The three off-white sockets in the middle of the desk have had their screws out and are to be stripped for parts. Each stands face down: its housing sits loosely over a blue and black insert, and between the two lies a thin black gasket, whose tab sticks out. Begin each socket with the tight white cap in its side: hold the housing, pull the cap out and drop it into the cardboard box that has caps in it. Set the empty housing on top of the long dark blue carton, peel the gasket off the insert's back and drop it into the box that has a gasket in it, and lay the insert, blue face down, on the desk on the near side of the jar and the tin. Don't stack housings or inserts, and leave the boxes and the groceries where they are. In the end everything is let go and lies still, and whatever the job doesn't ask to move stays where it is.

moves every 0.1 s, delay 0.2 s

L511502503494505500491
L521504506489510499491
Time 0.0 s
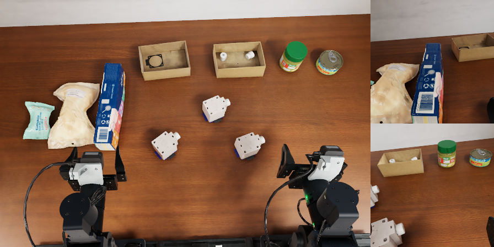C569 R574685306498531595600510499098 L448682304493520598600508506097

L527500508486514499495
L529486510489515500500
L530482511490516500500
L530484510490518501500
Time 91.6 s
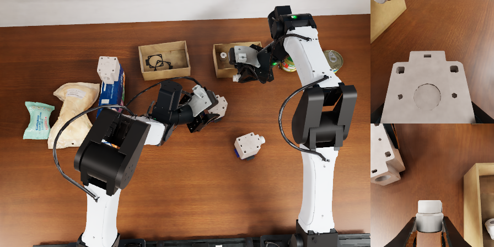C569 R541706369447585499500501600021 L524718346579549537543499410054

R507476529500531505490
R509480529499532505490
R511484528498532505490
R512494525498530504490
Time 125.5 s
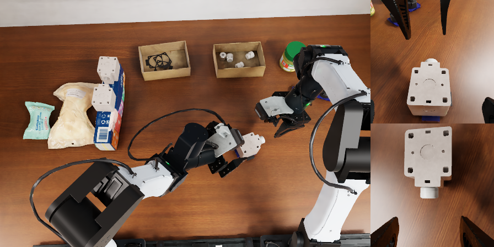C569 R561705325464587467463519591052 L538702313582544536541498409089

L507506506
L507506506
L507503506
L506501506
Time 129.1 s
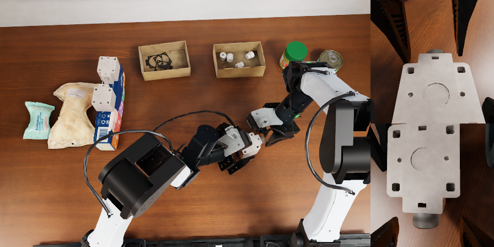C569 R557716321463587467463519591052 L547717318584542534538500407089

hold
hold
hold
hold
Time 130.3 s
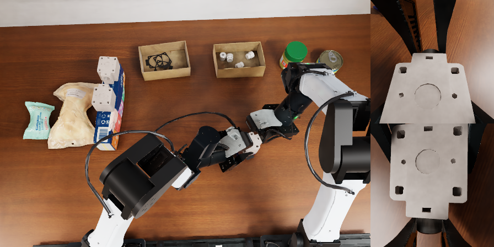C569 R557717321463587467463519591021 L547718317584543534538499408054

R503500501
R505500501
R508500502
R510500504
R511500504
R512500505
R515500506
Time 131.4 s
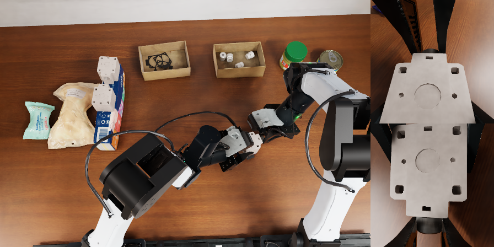C569 R557717321461585466464520591021 L548718317584543534538498408054

R514499506502498497490
R514499506502498497490
R512499506502499497490
R507499504502499497490
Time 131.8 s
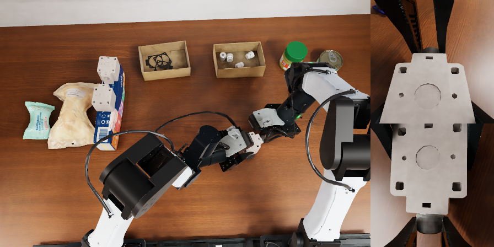C569 R559717321461586466463520591021 L548718317584543534538499407054

hold
R495499500
R495498500
R495498501
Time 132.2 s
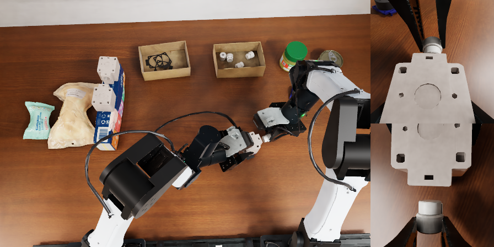C569 R563717322466588467463520591021 L548718317584543534538499407054

R496498501
R496498501
R496498501
R497499501
R498499500
hold
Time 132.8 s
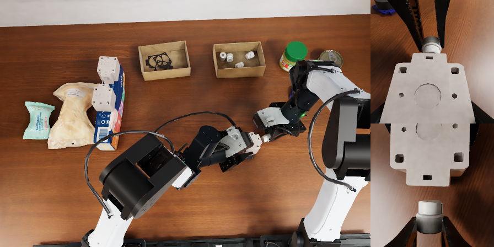C569 R562717322464587467463520591021 L547718317584543534538499407054

hold
hold
hold
R503491506503500500490
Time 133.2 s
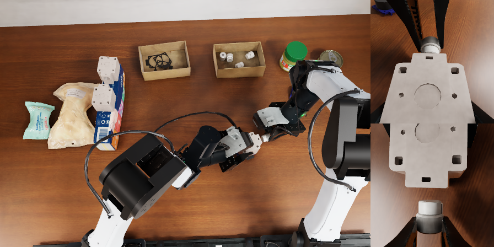C569 R562717323464587467464519591021 L547718317584543533538499407054

R506481511505500501490
R508468513505503501490
R509459513505506502490
R508457522506512502490
R506459532507517503490
R503468529505517502490
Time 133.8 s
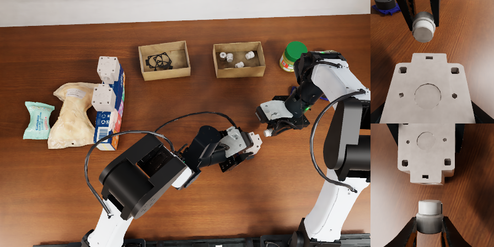C569 R563707326461587470466517593021 L547718317584543533538499407054

R499479532502519503490
R496488536501522504490
R496495530499519504490
R496503531497521504490
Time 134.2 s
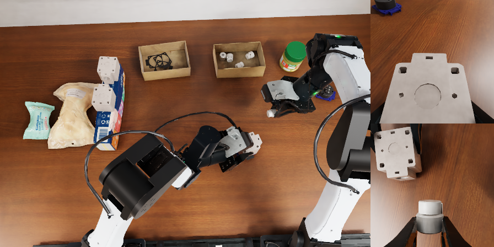C569 R562698338455588484481509598021 L547718317584543533538499407054

R495504537498523504490
R496503531499519503490
R495503531498521504490
R495503536499523504490
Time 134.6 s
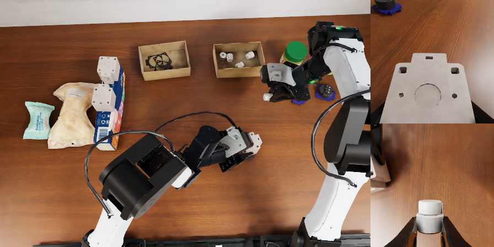C569 R560698348450586493500507600021 L547718317584543533538499407054

R496504529498519504490
R494504528497520504490
R491504535498521504490
R492503529498517504490
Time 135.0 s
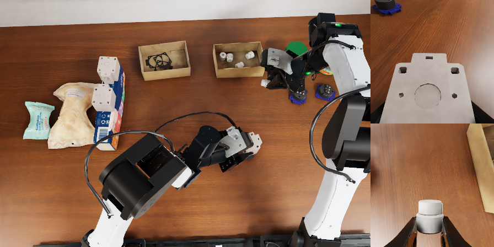C569 R560698358448585505518505598021 L547718317584543533538499407054

R492504529497519504490
R493505535499521504490
R494505532499518503490
R493508531497519503490
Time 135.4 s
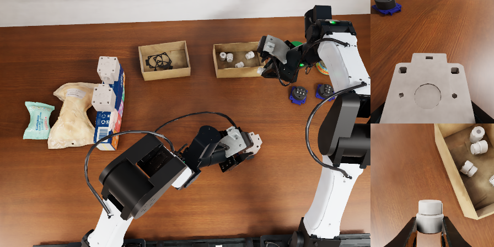C569 R557698370448583518534501594021 L547718317584543533538499407054

R494511536498520502490
R496512533498518501490
R498521527497517501490
R500528525498515500490
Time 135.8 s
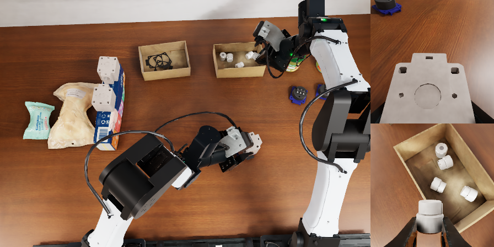C569 R553699381448581528549501587021 L547718317584543533538499407054

R502531517497512500490
R503532507495508499490
R504525502495506499518
R504520499496504498518
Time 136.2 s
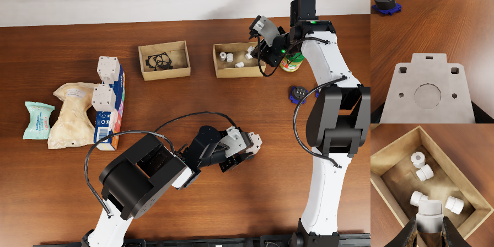C569 R552704387450580534557501582021 L547718317584543533538499407054

R503518498496503498512
R503518497496503498500
R503518497496502499500
R503517496496502499500
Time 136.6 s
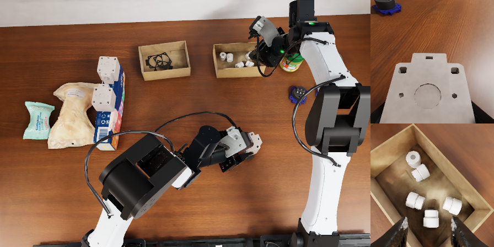C569 R552705388451580535558501581037 L547718317584543533538499407054

R503515497497502499500 L505487503502500497490
R502510498 L509474506505500494490
R502505500 L509470507505500494490
R501501500 L508467507504500495490
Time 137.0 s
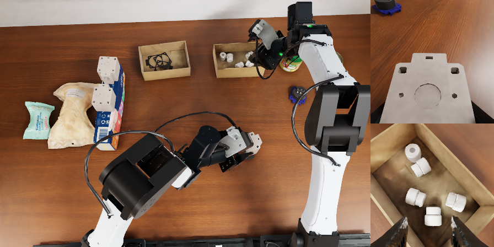C569 R553709387452581533560503580037 L547717317584543534538499408054

L507466506504500495490
L507466506503500496490
L507463506503500496490
L507459506503500496490
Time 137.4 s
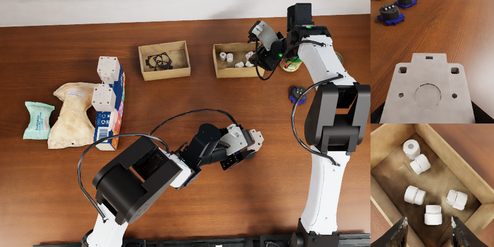C569 R553709387452581533560503580037 L548712318584542535538500408054

R499486506503500500500 L502444508504496495490
R498473511506500501500 L497432510504491495490
R498469503506501500500 L486433512505488494490
R498468492504502499500 L477444512505486494490
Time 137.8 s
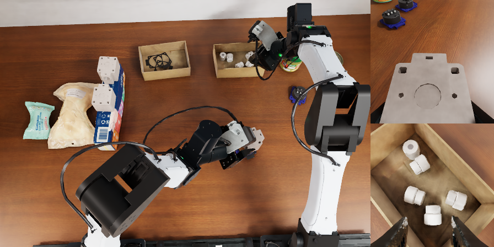C569 R553708387452581534560502580037 L546703317582544536541499409054

R498467481502503498500 L468461509502486497490
R498463487504503498500 L475480508500490499490
R498461483505504497500 L472486511501489498490
R498467474504505496500 L467490509500488498490
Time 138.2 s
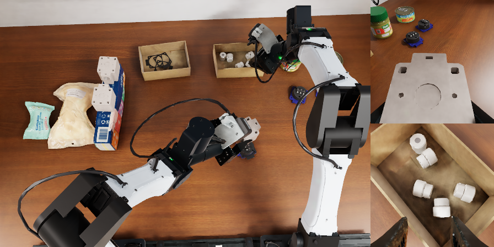C569 R553707382454583532562504578037 L538689318579540547551501414054

R499472463501506496500 L458492508500486499490
R499473475502505497500 L470488509501489498490
R500474475502506496523 L470489509501489498490
R500477470502508495523 L465492508500488498490
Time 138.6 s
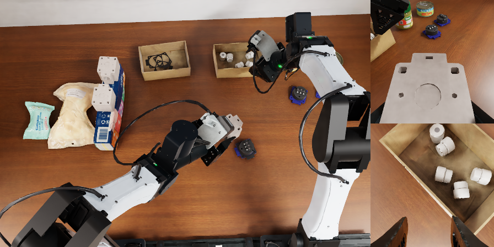C569 R552704372459585532566503575037 L527688319572541556561501421054

R500479461500508495510 L457493508500485499490
R500477474502507496500 L469491507501489498490
R501477476502507496500 L469491507501488498490
R502481471501508496500 L465494507501487498490
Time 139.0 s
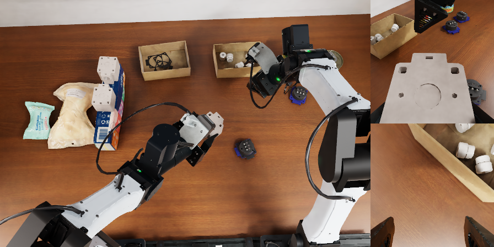C569 R552703360465588531570503571060 L515688320565541564570501429054

R501482462499509495500 L457494508501485499490
R501481474501507496500 L469493508501489499490
R501481474501508496500 L469493507501489498490
R502485467499509496500 L465494507500488498490
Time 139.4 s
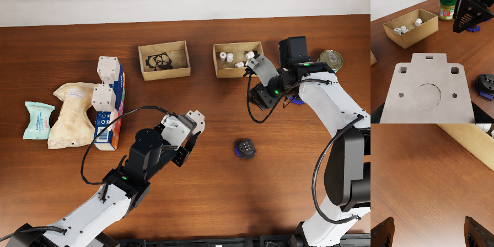C569 R551702350471591530575502566060 L503687321555542572579501439054

R501486459497510495500 L457495506500485499490
R502484472499508496500 L469492506501489499490
R502485473500508497500 L469493506501489498490
R503488468499509496500 L465494506500488498490
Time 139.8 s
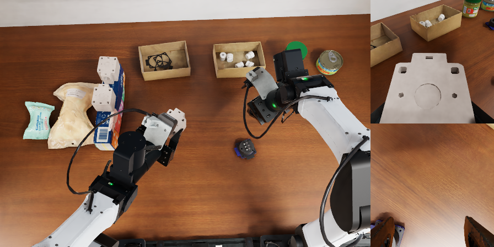C569 R551701338477594526579503561060 L491687322546542579586501449054

R502488459497510496500 L458496506500486499490
R502487472500508497500 L470494505501490499490
R502487473500508497500 L470494505501490499490
R502490467498509497500 L465495504500489499490
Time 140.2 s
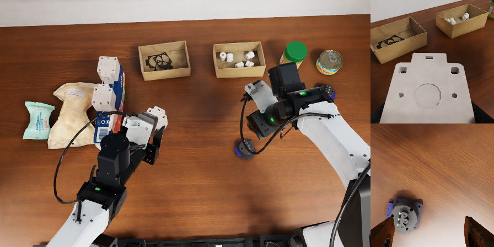C569 R551700326482596523584503555060 L479687323534542584592501462054

R501490459497509497500 L458495505501488499490
R502489473500508498500 L471494504501492499490
R502495475500508498500 L473495503501493499490
R502502472499508497500 L470496503501493499490
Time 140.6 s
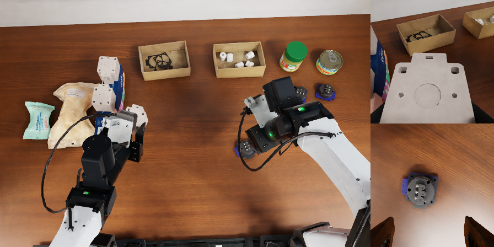C569 R550699315486597518587503549060 L466687324521543588597501476054

R501506464497509497500 L462495504501491499490
R502501476499507498500 L474496503500495500490
R502508488500507498500 L475501503501496500490
R501516496500507498500 L473504504502495501490
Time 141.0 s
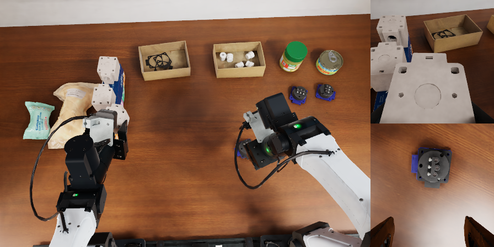C569 R550703305490598514590503544060 L454687324511544589599499489054

R500521498500506498500 L470508505501494501490
R501515498499504498500 L482508503
R502512500500503498500 L491511503500499500490
R501509503 L496512504
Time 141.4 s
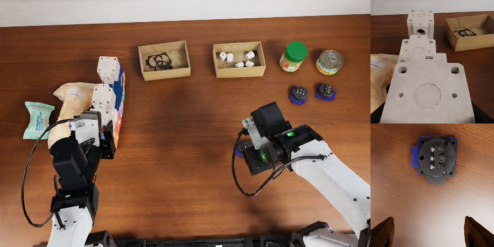C569 R550709303492599513592503539060 L444690324503544590600499498054

R501509503 L496517503500499500490
R501508502 L496516502
R501505502 L496511502499499501490
R502502502 L496508502
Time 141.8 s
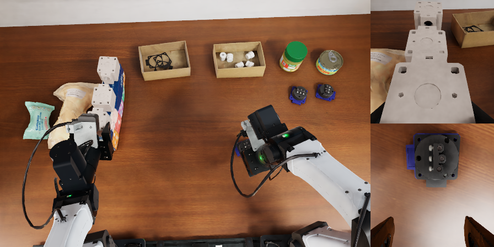C569 R549713304492599513593502537060 L443695324502543590600499499054

R502500502 L497506503
R501498502 L497507503
R502498501 L498509503
R502498501 L498508503
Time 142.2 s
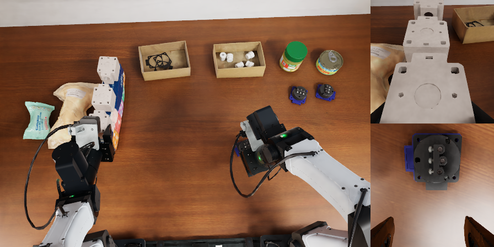C569 R549714304492599513593502537060 L443698324502543590600499499054

R502498501 L498504503
R501497502 L498501503
R500497501 L498498503
R500497501 L498498503
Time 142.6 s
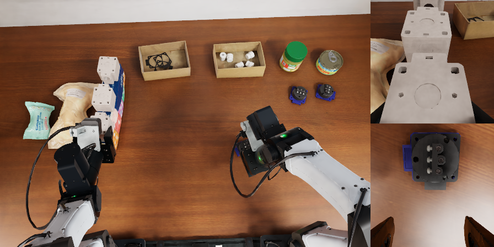C569 R550714304493599513593501537060 L443700324502544590600498499054

R500498501 L498498503
R500498501 L498498504
R500498501 L498498503
R500498501 L498498503
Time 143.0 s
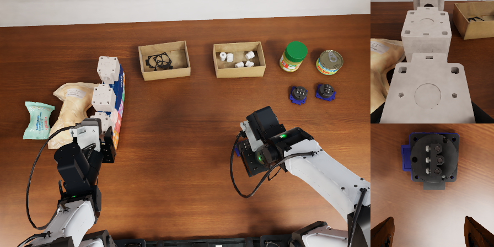C569 R550714304494599514593501537060 L443700324502544590600499499054

L498497503
L499497503
L500497502
L500497502
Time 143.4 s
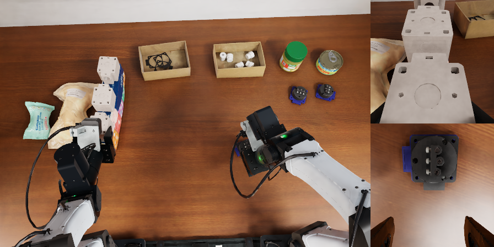C569 R550714304494599514593501537060 L443701324501544590600499499054

L500497502
R501507503 L500498502501500500536
R501514505 L500499502501500500536
R502521505 L500500501500500499521
R503527502496500499500
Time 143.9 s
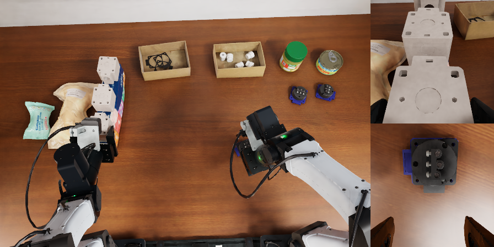C569 R549714306492598517593501537060 L442700325501543590600500499089

R503526501496499499500 L499487506503500500500
R501524501496499499500 L499474512507500500500
R501519499496499499500 L499466504505500500500
R501516498496499499500 L500466494502500499500
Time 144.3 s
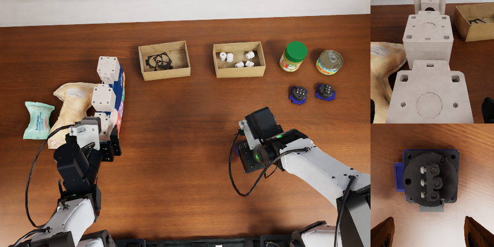C569 R549721308492598517593501537060 L442698327501541591600500499089

R501513498497499499500 L500469490502500499500
R501510497497499499500 L500471492502500500500
R502508496497499499500 L501479492
R502507496497499499500 L502481494501501499500
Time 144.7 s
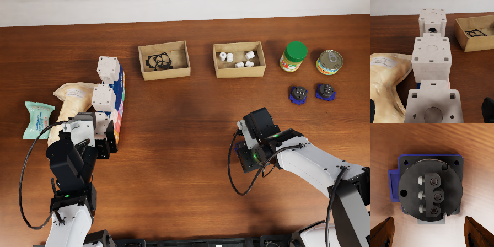C569 R549723309493598517593501537060 L441689324500542591600500500089

R502507496497499499500 L502483495
R502507496497499499500 L502485496500501499500
R502506497 L502486496
R501504498 L502486496
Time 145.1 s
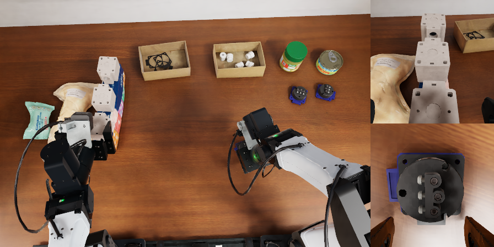C569 R549724308493599515593501537060 L441685322500543590600500500089

L502486495
L502489496
L502491498
L503494499
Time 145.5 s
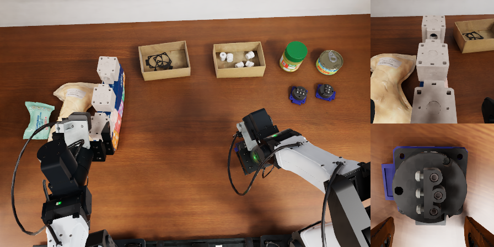C569 R549725308494599514593500537060 L441683321499543590600500501089

L503495499
L503495499
L502495500
L502498500
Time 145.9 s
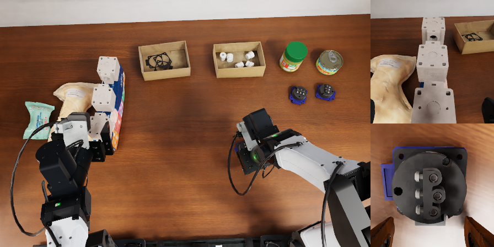C569 R549725308494599514593500537060 L441682320500543590600500500089

hold
hold
hold
R500500500500500500460
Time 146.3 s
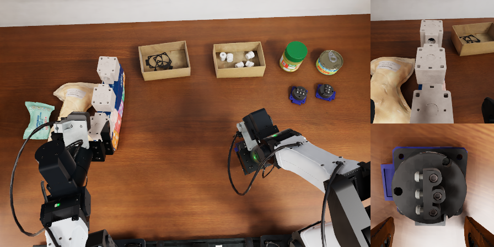C569 R549725308494599514593500537060 L442681320501542591600500499089

R500500500500500500460
R500500500500500500476
R500500500500500501492
R500500500500500501493
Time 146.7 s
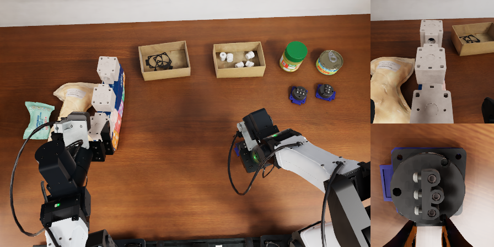C569 R549725308494599514593500537022 L442681320501542591600500499089

R500500500500500500493
R497487505503500501490
R495474510506500503490
R495470511507500503490
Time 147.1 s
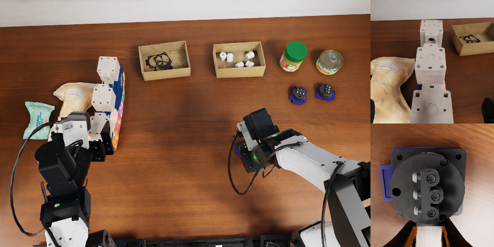C569 R549725308494599514593501537022 L442681320501542591600500499089

R494469514508500503490
R494470514506500503490
R495470512505500502490
R495465512505500502490
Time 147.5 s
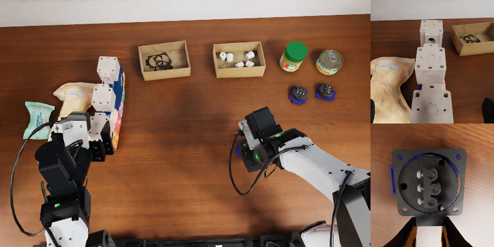C569 R550720308493599515593501537022 L442681320501542591600500499089

R494461513506500502490
R487452522509500504490
R480445530511500505490
R474453538512500506490
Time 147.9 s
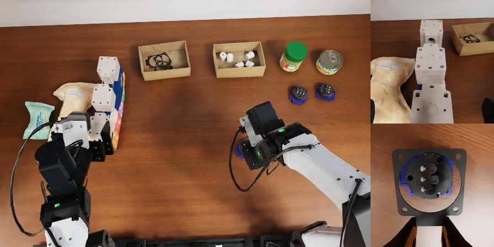C569 R549712309493599515593501537022 L442681320501542591600500499089

R469464540512500506490
R468476538509501505490
R476485527506501504490
R475488528507502504490
